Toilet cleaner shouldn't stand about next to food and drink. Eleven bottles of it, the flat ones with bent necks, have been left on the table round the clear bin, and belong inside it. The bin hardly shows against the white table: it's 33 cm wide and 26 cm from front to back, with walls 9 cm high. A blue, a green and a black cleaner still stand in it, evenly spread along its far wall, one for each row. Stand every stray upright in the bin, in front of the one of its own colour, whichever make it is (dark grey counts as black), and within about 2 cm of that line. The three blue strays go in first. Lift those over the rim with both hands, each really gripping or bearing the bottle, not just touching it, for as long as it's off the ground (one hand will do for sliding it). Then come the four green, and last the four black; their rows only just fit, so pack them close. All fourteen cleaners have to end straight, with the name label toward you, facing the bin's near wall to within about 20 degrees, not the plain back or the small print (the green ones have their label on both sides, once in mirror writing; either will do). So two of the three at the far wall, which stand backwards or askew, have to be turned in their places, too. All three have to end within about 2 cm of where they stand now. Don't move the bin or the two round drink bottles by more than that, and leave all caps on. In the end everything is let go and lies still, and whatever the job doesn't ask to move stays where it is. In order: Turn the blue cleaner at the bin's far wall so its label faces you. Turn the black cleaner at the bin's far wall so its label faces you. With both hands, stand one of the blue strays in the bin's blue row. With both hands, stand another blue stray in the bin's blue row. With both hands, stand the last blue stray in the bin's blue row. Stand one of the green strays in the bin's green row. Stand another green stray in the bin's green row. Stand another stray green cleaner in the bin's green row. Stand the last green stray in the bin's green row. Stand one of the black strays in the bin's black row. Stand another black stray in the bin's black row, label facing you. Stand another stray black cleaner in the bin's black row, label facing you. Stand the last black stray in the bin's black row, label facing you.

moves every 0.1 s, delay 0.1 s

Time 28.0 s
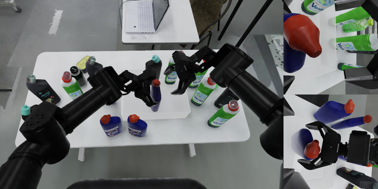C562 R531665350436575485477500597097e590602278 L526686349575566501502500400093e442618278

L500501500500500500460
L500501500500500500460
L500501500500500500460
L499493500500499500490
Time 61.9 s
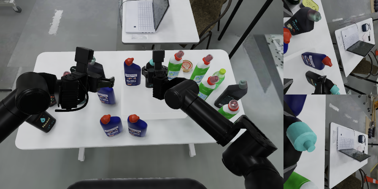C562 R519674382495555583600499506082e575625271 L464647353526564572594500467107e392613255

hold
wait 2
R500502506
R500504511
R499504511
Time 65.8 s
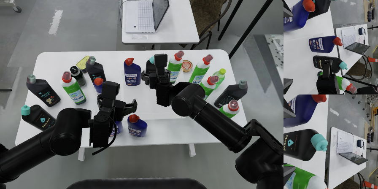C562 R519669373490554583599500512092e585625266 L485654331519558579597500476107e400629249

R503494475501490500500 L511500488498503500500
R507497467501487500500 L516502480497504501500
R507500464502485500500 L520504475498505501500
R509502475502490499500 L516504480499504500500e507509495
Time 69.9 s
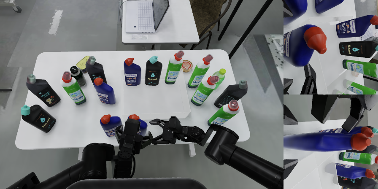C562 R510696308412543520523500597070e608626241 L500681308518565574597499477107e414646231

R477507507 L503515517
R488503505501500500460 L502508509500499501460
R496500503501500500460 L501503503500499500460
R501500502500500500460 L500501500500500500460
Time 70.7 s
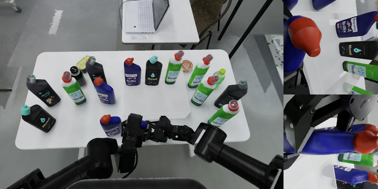C562 R502698310412542521523500597043e602630244 L501686314517565574597500478087e417646234

hold
R500493500 L499495500
R500486500 L499488500
R500474502 L500475501
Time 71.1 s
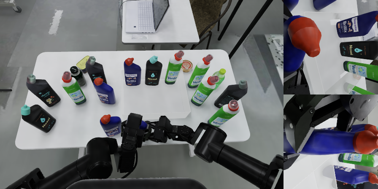C562 R502698309412543520523501597043e603629244 L501685314517566573597499478087e417646234

R500465504 L500466502e504501503
R501456505 L500458504e507501505
R502453504 L500454503
R502456505 L501458503
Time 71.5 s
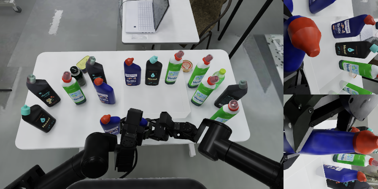C562 R502685308412543520522502597043e608624244 L501673313517567572597500477087e418646236

R502461506e510489497 L501463504
R501477504e505496497 L500478503
R500489503 L500490503e505502499
R500496502 L500498501e504503497
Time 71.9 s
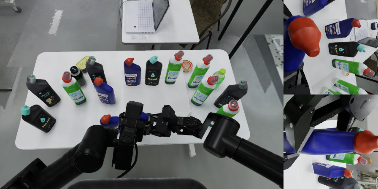C562 R502674309412543520522500597042e612620244 L501662314517566573597500477087e420645239

R500497502 L499498501
R500496502 L499498501
R500496502 L499498501
R500497502 L499498501
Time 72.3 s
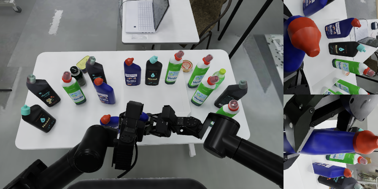C562 R502674309412543520522500597042e612620243 L501662314517566573597500477087e421646239

R500498501
hold
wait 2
R500495508 L500496508501501501490
R500491515500502500490 L500493515500502501490
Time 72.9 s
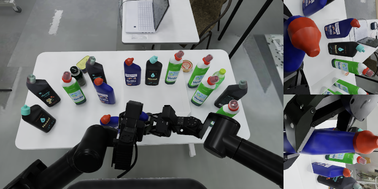C562 R502674310412542520523500597042e612620244 L501661314518566573597499477087e421646239

R500490527500504500490 L500491526500504500490
R500491534501506500490 L500492534501506500490
R499492529501505500490 L500493529501504501490
R499495529501504500490 L499496529500504501490
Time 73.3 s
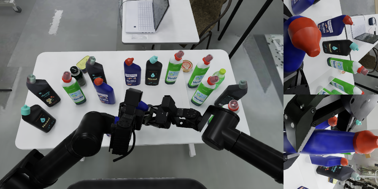C562 R503671319413543526528500596042e609620247 L501658324522566572596499471087e421642246

R499499535500505500490 L500500535500505500490
R498499528500503501490 L499500528501503501490
R498499520500502501490 L498500519501502501490
R499501517500502500490 L499502517500502501490
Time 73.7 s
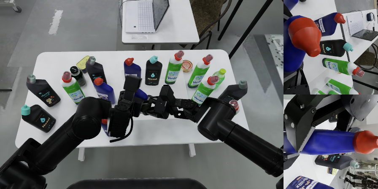C562 R502671330415542530534500594042e605622251 L501658335526565571594499466087e421638253

R499503521500503500490 L499504521500503501490
R499504525501503500490 L500505525500503501490
R499509530500503500490 L499510529500503501490
R499512533500504500490 L500513533501504501490
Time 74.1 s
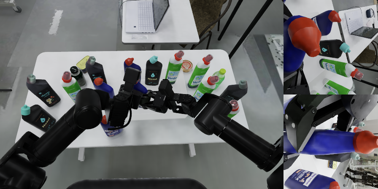C562 R502673339416542534538500593042e600624255 L501660344529566570593499462087e421635258

R499512530500504500490 L499513529500503501490
R499515527 L499516527500502501490
R499519529500503500490 L500521528500502501490
R499520525e472510511 L500521525500502501490
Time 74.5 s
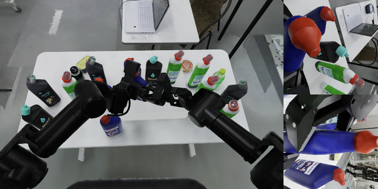C562 R502679351417542538542500591042e592627260 L502666356533565568591499458087e423631263

R498518520e473508509 L499520520
R498518518500502500490 L500519517500501501490
R499519513 L500520513
R499516511 L500518510
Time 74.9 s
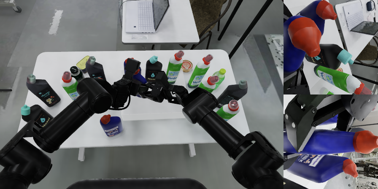C562 R502687359419542540544500590042e581630263 L502674363534565568590499456087e426629266

R499516506 L499518506500501501490
R498515503 L499516503
R498513501 L499514501
R498511501 L499512501
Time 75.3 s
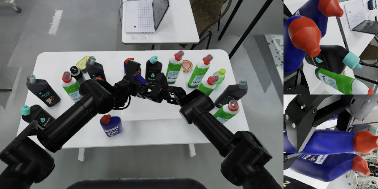C562 R502693361419542541545500589042e574631265 L502680366534565567589499455087e428629266

R499509501 L499511500
R499507500 L499509500
R499507500 L500508499
R499508500 L499509499
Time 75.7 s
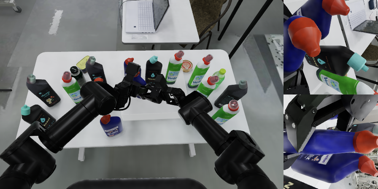C562 R502696361419542541545500589042e570631267 L502684366534565568590499455087e429630266

R499509499 L499510499
R499506499 L500507499
R500502500 L500504499
R500501500 L500502499
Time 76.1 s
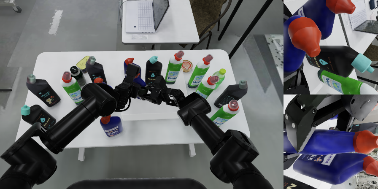C562 R502698361419542541545500589042e567631267 L502685366534565568590499455087e429630266

L500502499
L500502499
L500502499
L500502499
L500502499
L500502499
L500502499
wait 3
R500501499500500500514
R500501499500500500512
R500501499500500500510
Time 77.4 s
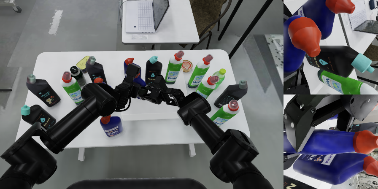C562 R502698362419542540544500590047e567631267 L502685366534565568589500455087e429630266

hold
hold
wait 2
R511495494
R522489488
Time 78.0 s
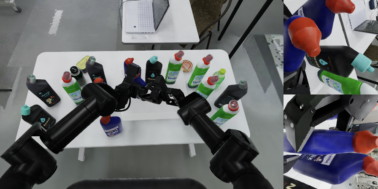C562 R502697361419542540544500590053e569631267 L502685366534565568589500455087e429630266

R528490487
R525493489
R520492491499502499500 L498501499500495501490
R519491491499504499500 L496500499501490502490
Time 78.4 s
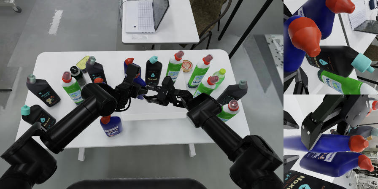C562 R510693357419542540545500590053e582631261 L502685366533565568590500456087e430631266

R518490491499505498500 L493500499501485502490
R517492491499505497500 L489500501500482501490
R520485490499509497500 L488501501500481500490e511506495
R524480489498513497500 L487501501500480499490e511505497
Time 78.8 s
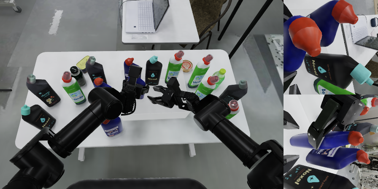C562 R517689354424546546552499585053e593629256 L499685366516565574597502477087e434634264

R525475489498515498500 L487501502500481500490
R525472491499517500500 L488501501499482499490
R518476493501515500500 L489501501499487498490
R513482495501513500500 L491502501500492498490
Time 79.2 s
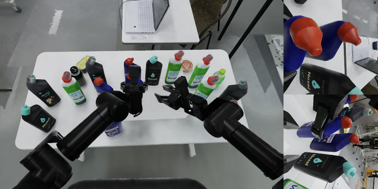C562 R526679351438548562570500571053e605625248 L495685366498565576600501501087e439636262

R508486497500509501500 L493502501500495499490
R506488499501507501500 L494501500e493495505
R507485501501510501500e501504490 L495501500500499500514e491494506
R507482501501513502500 L496501501500500501512
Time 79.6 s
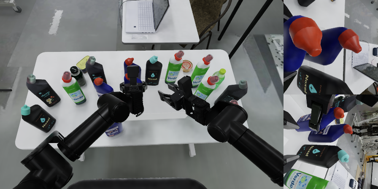C562 R530673351447546571580499560053e608624244 L494685366495565576600499507088e440636262

R503487500501508502500 L496501501500499500510
R501491500501506501500 L499497502
R503489503501508501500 L501496502
R501487503501508501500 L501496502e494494506
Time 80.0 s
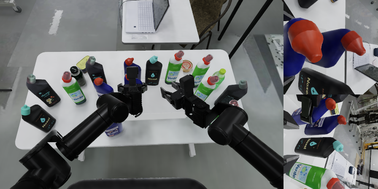C562 R532668351457545579588499548053e608626241 L493687366494566575600501507099e438635263

R501490503501506501500 L500497501e494493507
R500493502501504501500 L498498502
R500494503501504501500
R498494504501504501500
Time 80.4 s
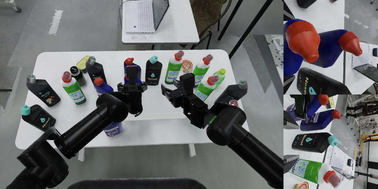C562 R533664352464543583591499541053e607627241 L493686366495565576600500507099e437634264

R498494505501504501500
R498493505500504501500
R499495503 Le496495505
R498495502 Le496495505
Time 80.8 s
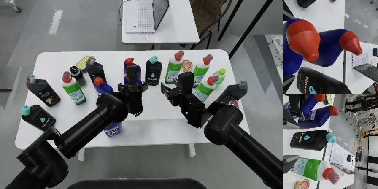C562 R533663354468543584593500536053e606628241 L493686366495566575600499507099e437634264

R500497502
R500497502
R500498502
R500498501
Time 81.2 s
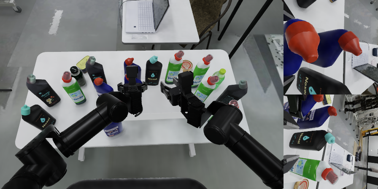C562 R533662354468543585594500535053e605628242 L493686366495565576600500507099e436633265

hold
hold
hold
hold
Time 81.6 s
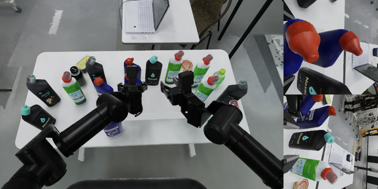C562 R533662354468542585594500535053e605628242 L493686366495565575600500507099e436633265

L501491489
L502481478
L503481477
L502485482
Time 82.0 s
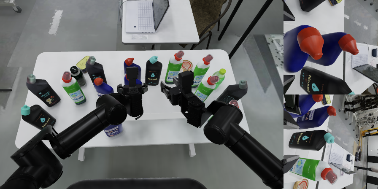C562 R533662354468542585594500535053e605628242 L493681361494565575600500508099e432633264

L500485480500504499500
L499483477500508499500
L495481475500512500500
L494479472500514500500
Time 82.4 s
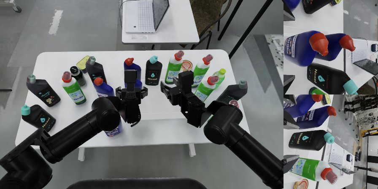C562 R533662354468542585594500535053e605628242 L493675352501566575600500499099e424634261

L494482477501512500500
R492503493501498500500 L495482477501512500500
R484505486502496500500 L495481473500514500500
R481510482500496500500 L494481476500513500500
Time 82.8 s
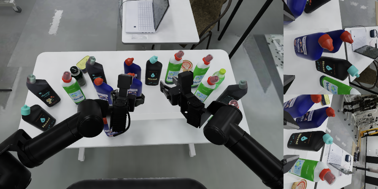C562 R531661353467541585593500537053e605628241 L491668342515566574598500481099e411630257

R479512479500496501500 L492482479501512500500
R475512476501494501500 L492482479501512499500
R471515472501493501500 L491483478501513500500
R481510481500496501500 L494488487501508500500
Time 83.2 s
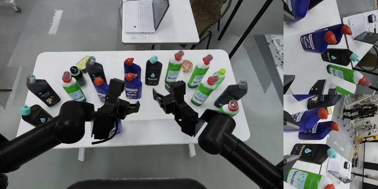C562 R522664345461538584590499543053e605630238 L489661332528566570593500463099e400624254

R480510481500496501500 L492489488500508500464
R476510478501495501500 L491488483500511500464
R470514472501493501500 L486486483501512500472
R479511480500495501500 L491490488501508500491
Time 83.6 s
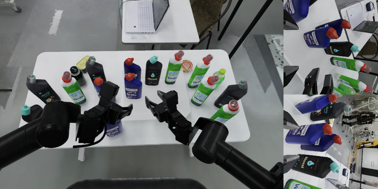C562 R514667337455536582587499549053e603633236 L485657325538566565587499450068e392618250

R480511480500496501540 L488492491501508501500
R475510477501495501540 L488493487500511500500
R470513471500493502540 L482492488501511501500
R479509480500495502523 L488494491501507501500
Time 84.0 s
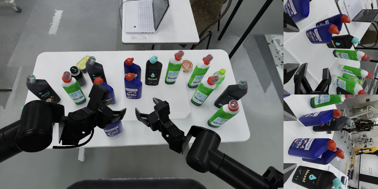C562 R505670329449534579584499555089e601635234 L481655320547566559578499438063e384611245

R480510481500496501512 L490496495500505501500
R476511477501495501500 L491497494500506500500
R472513472501493501500 L488497495501506500500
R481511480500495501500 L493498496500504500500
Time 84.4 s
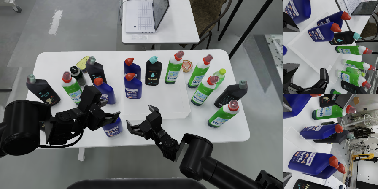C562 R496673321443531576580499561106e599638232 L476653317552566554573500431063e379606241

R481511481500496501500e490509490 L494500496500503501500
R476511477501495501500e488511489 L494500496500504500500
R471513472500494502500 L492499496500505500500
R481510481500496501500 L495500497500503500500
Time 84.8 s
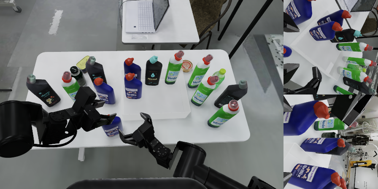C562 R487676313437529572575499566106e595641229 L473653316555566551569499427063e377602238

R482509481500496501500 L486502493500507501500
R478510478500495502500 L477504486499514501500
R483509482499496501500 L480505491499508502500
R493505492 L484509491498506503500
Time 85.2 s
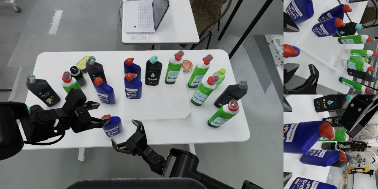C562 R480679306432527568571500570106e592643228 L467654313560567544559500419063e373597233

R499502498 L486511488498509503500
R499502498 L483511490498507503500
R499502498 L487509491498506502500
R499502498 L491507494499504501500
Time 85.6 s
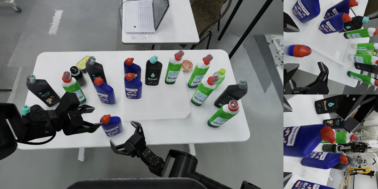C562 R479680305432527568571500571106e591643227 L462657309562570536550500413063e372593230

R499501499 L494507495499503501500
R500501499 L495508494499503502500
L495507494499502502500
L496506494499502501500
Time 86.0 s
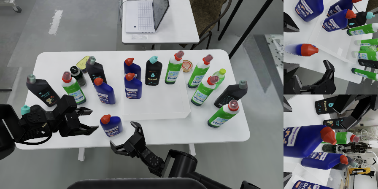C562 R479680305432527568570500571106e591643227 L459660307562571532546500411063e371592228

L497506495499503501500
L496507495499503501500
L497505496
L499503497
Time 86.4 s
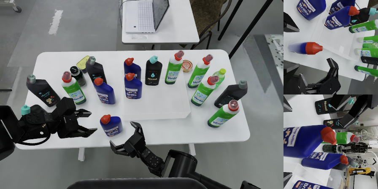C562 R479680305432527568570500571106e591643227 L457661306562572530543500410063e371592228

L500502498
L500501498
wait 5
R491503508 L508509503
R483507517 L515518507
R476506524 L520525509
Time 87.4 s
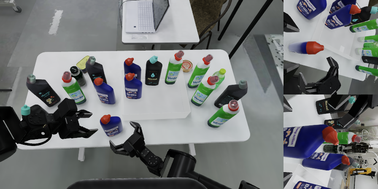C562 R477682306432528567570500571106e589644228 L459664306562573530543500410063e372594229

R474505527 L521527510
R477503523 L519523508
R481502519 L515518506
R489500510501500501460 L507509504499500501460
